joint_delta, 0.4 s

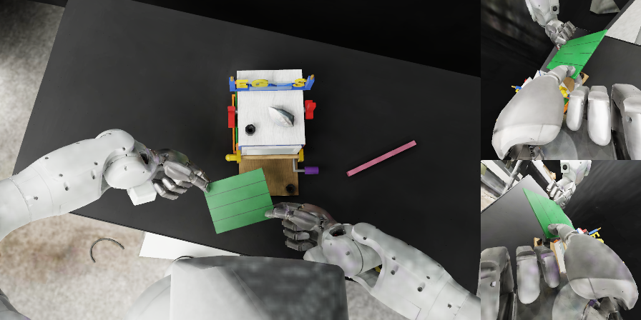R joints 67 -57 -16 108 1 -14 -16, 279 -7 117, -9 99 -6, -8 5 100, 3, tips -38 -89 191, -38 -96 191, -24 -78 96, -5 -82 91, 16 -87 80. L joints 54 -59 5 94 -11 15 -29, 299 131 126, -33 -93 -18, 13 14 -98, 1, tips -38 89 190, -40 97 190, -25 77 99, -5 79 94, 14 83 85. Camera 245 48 1012, 15 4 -99, 24 -97 0

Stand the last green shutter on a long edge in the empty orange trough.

R500500500500500499500497r500500500 L500500500500500500500527t498496503i499505503
